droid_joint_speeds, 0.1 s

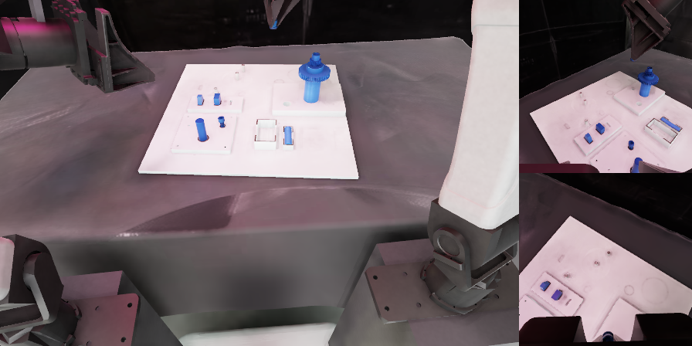R joints 22 107 104 -50 -1 -4, 424 -79 181, 54 24 -80, 43 -90 2, 10. L joints 6 71 41 1 54 23, 330 157 156, 59 -75 -29, -78 -62 2, 73. Camera -137 -2 393, 68 -5 -73, -10 -99 -3

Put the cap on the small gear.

[-0.16, -0.32, -0.33, 0.06, -0.07, -0.13, 1.00, 0.00, 0.00, 0.00, 0.00, 0.00, 0.00, 0.00]
